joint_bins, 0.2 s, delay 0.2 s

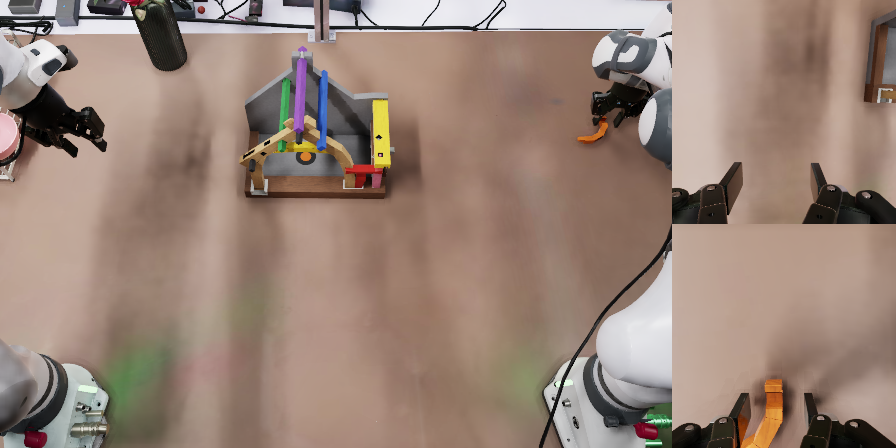R joints -5 46 -13 -90 12 134 -17, 667 -714 20, -2 -1 -100, -9 -100 1, 48. L joints -39 -24 34 -144 -1 126 -7, 425 458 262, 1 -25 -97, 2 -97 25, 59. Camera -188 0 1147, 45 -2 -89, -1 -100 1

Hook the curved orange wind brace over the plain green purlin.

128 128 128 128 128 128 128 138 128 128 128 128 128 128 128 173
